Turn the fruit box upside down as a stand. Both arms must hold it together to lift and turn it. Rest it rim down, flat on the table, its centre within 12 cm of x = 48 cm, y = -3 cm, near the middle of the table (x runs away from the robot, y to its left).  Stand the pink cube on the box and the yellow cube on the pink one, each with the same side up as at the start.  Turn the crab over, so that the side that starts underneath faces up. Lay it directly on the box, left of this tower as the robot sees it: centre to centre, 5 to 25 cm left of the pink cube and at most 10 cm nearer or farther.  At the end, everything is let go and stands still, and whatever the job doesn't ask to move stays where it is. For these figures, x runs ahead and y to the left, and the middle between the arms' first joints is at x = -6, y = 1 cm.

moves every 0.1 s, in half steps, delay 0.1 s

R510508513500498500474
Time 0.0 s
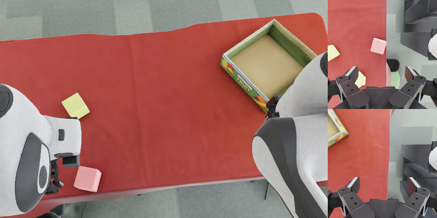C568 R566679302502600499512498401085e580596185 L442680286498600497511497401085e457596170

R519516525500494500474
R547538560500486500476
R574562590498478500492
R594582616496472500500
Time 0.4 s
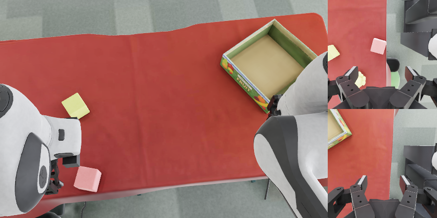C568 R569681305502600501515501401059e580595188 L442680286498600497511497401085e457596170

R605592632494470499500
R608596640492470499500
R607596642492468499500
R607594644492468497500
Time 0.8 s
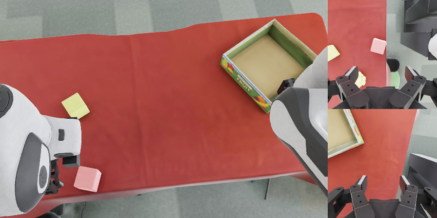C568 R584694325500600502530502405059e580589211 L442680286498600497511497401085e457596170

R607594642494468497500
R603592642494468497500
R601592642496468500500
R599592643496468501500
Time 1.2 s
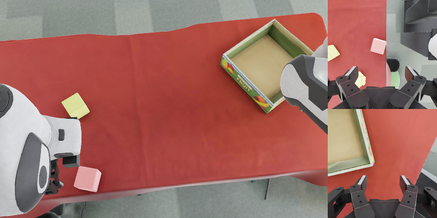C568 R599706344501600501545500411059e580590238 L442680286498600497511497401085e457596170

R599594643498468502500
R586596623498474502500
R572600606498478502500
R544584570498486502500
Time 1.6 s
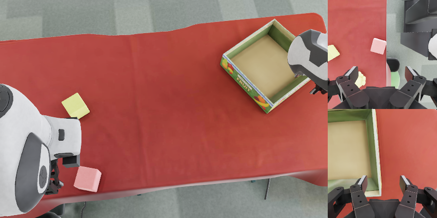C568 R611717359501600500556500417059e581597258 L442680286498600497511497401085e457596170

R521568545500490502500
R505540525500494502500
R496518514
R495504509
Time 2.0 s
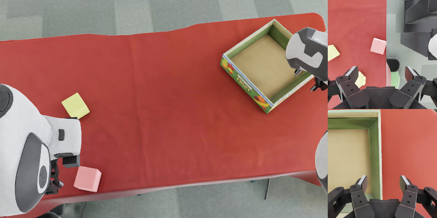C568 R616727365502600499559498419059e582603269 L442680286498600497511497401085e457596170

R497502508
R497502506
R498504504
R498506502
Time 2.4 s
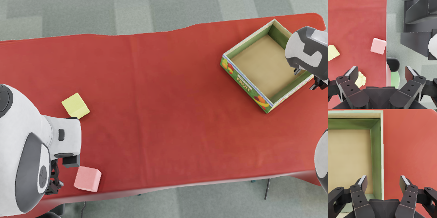C568 R616726366502600500559499420059e582604269 L442680286498600497511497401085e457596170

R498506502
R500506502
R500506502
R500506502
R498506502
R498506502
R500506502
R500506500
R500506500
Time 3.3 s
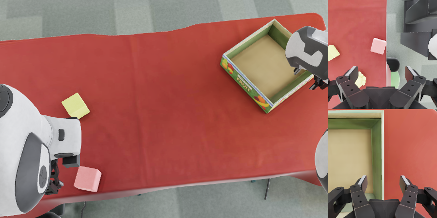C568 R616726366501600500560499420059e582604269 L442680286498600497511497401085e457596170

R500506502
R498506502
R498506502
R498506502
R500506500
R500506500
R500506500
R500506500
R500506500
R502516502
R503524504
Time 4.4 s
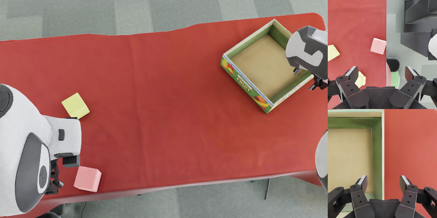C568 R615727366500600500560500420059e582604270 L442680286498600497511497401085e457596170

R505550511
R506572519
R507582521
R507584521
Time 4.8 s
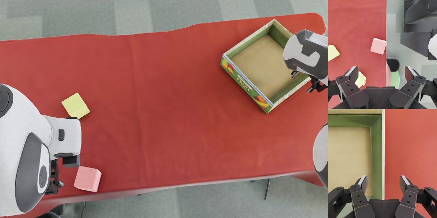C568 R616735367500600499560500420059e583607273 L442680286498600497511497401085e457596170

R508562519
R506540515
R502516512502498500460
R501500510504498500460
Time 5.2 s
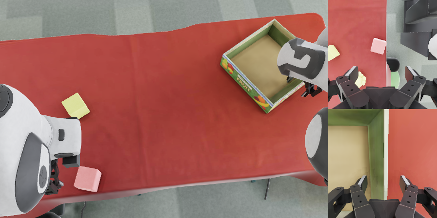C568 R616744368500600499560499420057e583612279 L442680286498600497511497401085e457596170

R501492508504498500460
R501492506502500500460
R500494502502500500475
R500496500500500500480
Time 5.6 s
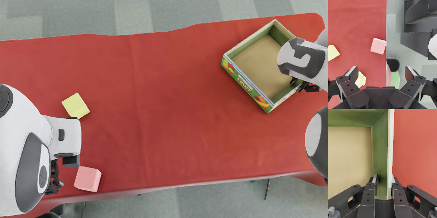C568 R616744369500600500560500420020e583612279 L442680286498600497511497401085e457596170

R496490498498500498480
R495486493497500496480
R472480478493506493490
R452472462489512491490
R423472440489522491490
R401474417491528493490
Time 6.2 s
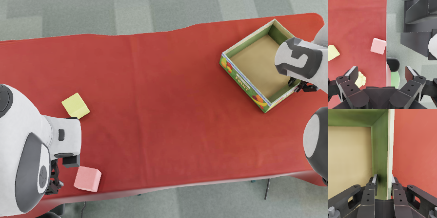C568 R613743369500600498558499418020e582612278 L442680286498600497511497401085e457596170

R389478402493532493490
R390480394495534493490
R392482392497534494490
R394486392497534494490
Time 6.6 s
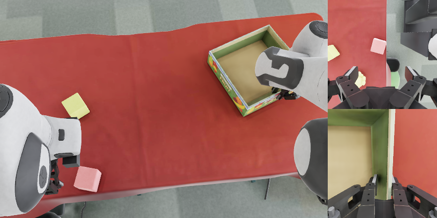C568 R594742358500600495542496409020e575606272 L442680286498600497511497401085e457596170

R394486396497534494490
R396488398499534494490
R397490403499532494490
R401492405501532494490
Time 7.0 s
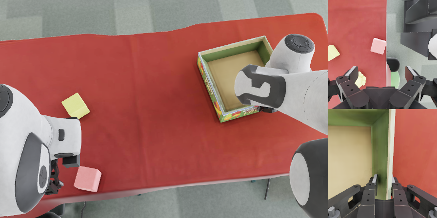C568 R579741349499600495527495404020e571601265 L442680286498600497511497401085e457596170

R423494418503524494490
R446496433504518497490
R474496450502510496490
R492494465502506496490
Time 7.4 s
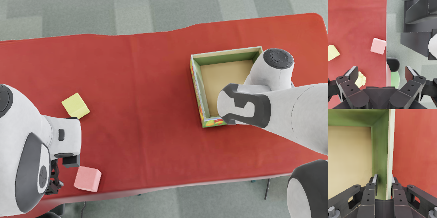C568 R567742341499600496515496401020e568598260 L442680286498600497511497401085e457596170

R499492472500502496514
R501492476
R501492478
R501492478500502496494
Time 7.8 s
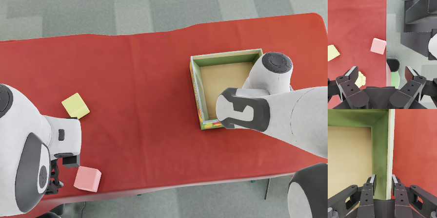C568 R566742339499600496514497401033e568597259 L442680286498600497511497401085e457596170

R500478482500502496488 L513506512500500496460
R500464482502502496489 L523512523501500494460
R500428484 L557530557502500484460
R500398480 L590548588503498476460
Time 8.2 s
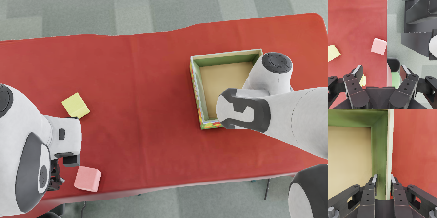C568 R566740339499600497514497401021e569596256 L443680287500600499511499401055e456594173

R515388490501502504500 L613566613502498470467
R530388502502502512500 L623576626500498468479
R558418523503500523500 L627580633498498468492
R579448544504498535500 L626578635496498467500
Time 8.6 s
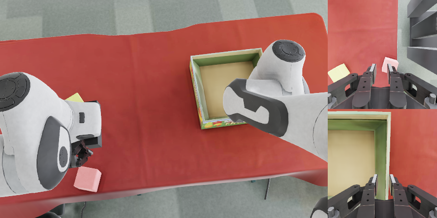C568 R568726341494600499514500401021e573593250 L460688303515599503511501401022e453590187

R595474560505496541500 L626576635498498468500
R602490571505496543500 L624574636500500466500
R601500579505494543500 L624574636502500466500
R596504586503494543500 L622574634502500466500
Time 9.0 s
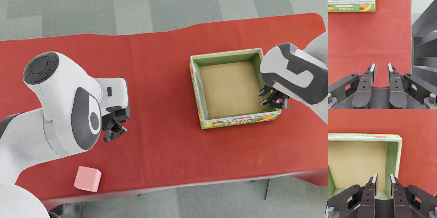C568 R583720350470595504514508401021e578595253 L478698321532595504513500401021e453589210

R594506590505494543500 L622574634502500468500
R591506592505494543500 L624574636504500468500
R592506590505494543500 L624576638504500466500
R590506588505494543500 L626576638504500466500
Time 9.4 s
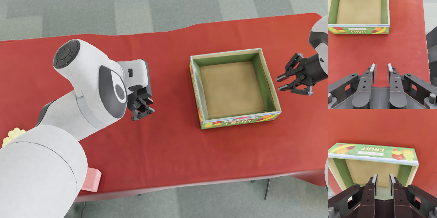C568 R595720361451587507513515402021e583601265 L494706336545589505513499401021e456592230

R568524573504494535500 L620580634504500468500
R547540558503494527500 L617582631506500470500
R516564536500494516500 L594594606505500476500
R493576521497496508500 L572604584504500480500
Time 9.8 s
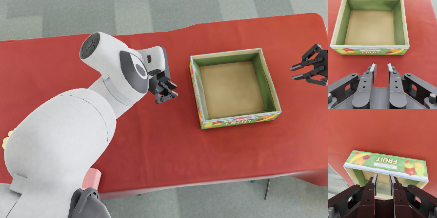C568 R608724371435576510511522403021e593613278 L513718354559580507513499401021e460604252

R481578510496496503500 L548610554503498488500
R479574504 L532612534503498492500
R490556503 L519586523503498494500
R496538501 L516562518503498494500
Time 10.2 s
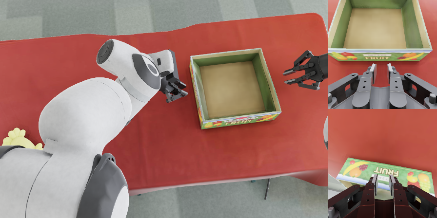C568 R605736372433574507513521403021e595620283 L518734359562578507513498401021e462613263

R502518502 L510532515505498495500
R504506502 L508512515504498497500
R504498502 L504502513
R504498502 L505500511
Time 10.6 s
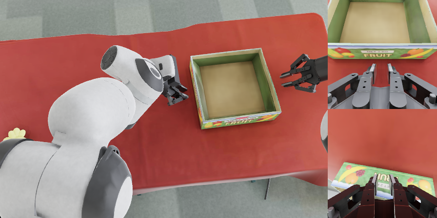C568 R604738372433574507513521403021e595622284 L519738360562578507513499401021e463617266

L503502508
L503504506
L503504506
L503504504
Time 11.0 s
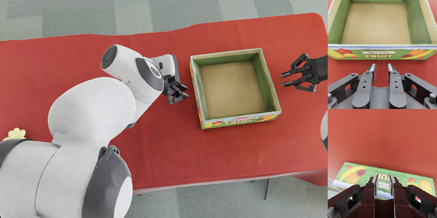C568 R605738372434574507513521403021e595622284 L519738361562578508513499401021e463617266

L501504504
L501506504
L501506504
L501506504
L501506504
L501506504
L502504502
L500504502
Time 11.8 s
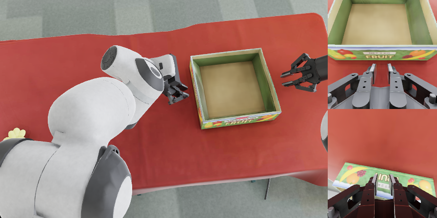C568 R605738372434575508513521403021e595622284 L520738361563577508513500401021e463617266

hold
hold
hold
hold
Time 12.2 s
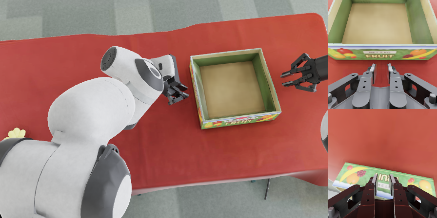C568 R605738372434575508513521403021e595622284 L520739361563577508514500401021e462617267

R492504499 L506502503
R482508498 L512506503
R466514498 L523514507
R454520496 L531518510
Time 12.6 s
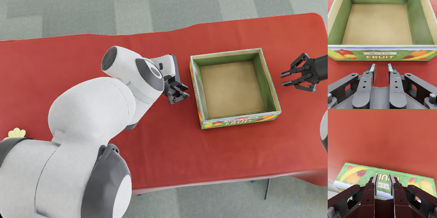C568 R604739373434575507513521403021e594622285 L521739361563577508513500401021e463618267

R450520494 L535518510
R455514490 L537514509
R459506489 L537510509
R463500489 L537504507
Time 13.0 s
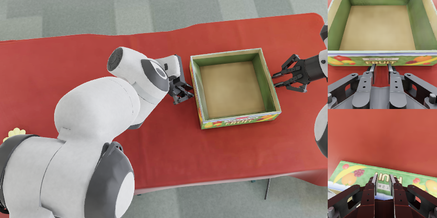C568 R597742373435576505515519403021e592622285 L525741362564576508512500401021e464620269

R457494489 L543502507
R447490487 L552500506
R437478484 L558488505
R428468481501502506500 L562478504
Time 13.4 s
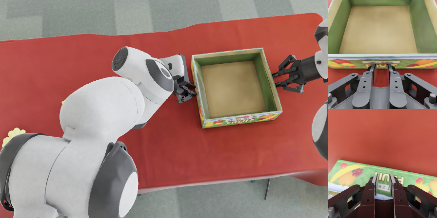C568 R597742374437578507513520403021e591620285 L527741364564577510513502401021e465621269

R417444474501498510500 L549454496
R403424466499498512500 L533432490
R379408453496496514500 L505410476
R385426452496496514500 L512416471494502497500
